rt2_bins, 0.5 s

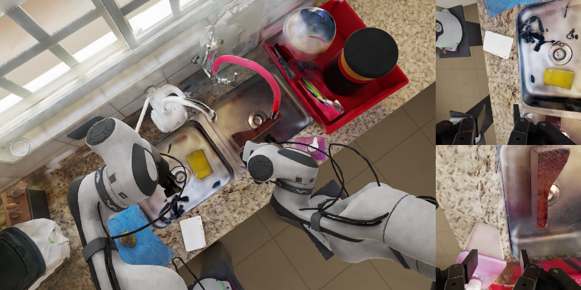R 308 -255 178, 2 -43 -90, 99 -9 7, 58. L 409 111 343, -39 -7 -92, 92 -10 -38, 40. Camera 318 16 1214, 13 -9 -99, -58 -82 0

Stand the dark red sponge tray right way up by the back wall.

0 154 133 87 124 132 135 86 134 112 123 126 145 160 140
